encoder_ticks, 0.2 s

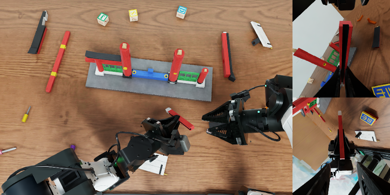R joints -9 78 53 -76 -60 23, 206 -135 191, 5 86 -51, -60 -38 -70, 45. L joints -59 94 17 65 -10 43, 234 -59 126, 67 -71 -21, -61 -37 -70, 9. Camera 31 37 885, 33 -1 -94, 1 -100 1
1948,2933,2657,1180,1367,2310,45,1380,3113,2243,2782,1931,2541,9

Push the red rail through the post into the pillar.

1953,2930,2653,1184,1359,2310,46,1380,3122,2257,2790,1938,2549,0
